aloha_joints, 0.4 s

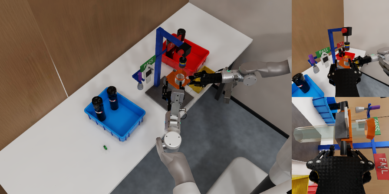R joints 44 49 -78 -82 -26 -11 -21, 538 -100 143, 72 69 -12, 17 0 99, 27. L joints -36 47 56 -93 -56 -9 -14, 533 50 267, 63 -78 -1, -78 -63 0, 48. Camera 168 610 1183, 37 -40 -84, -73 -68 0
[-0.637, 0.822, 0.976, -1.620, -0.980, -0.163, -0.251, 0.66, 0.765, 0.858, -1.354, -1.426, -0.454, -0.184, -0.368, 0.37]

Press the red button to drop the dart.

[-0.727, 0.846, 0.925, -1.648, -1.050, -0.053, -0.272, 0.66, 0.761, 0.856, -1.355, -1.421, -0.458, -0.187, -0.382, 0.62]
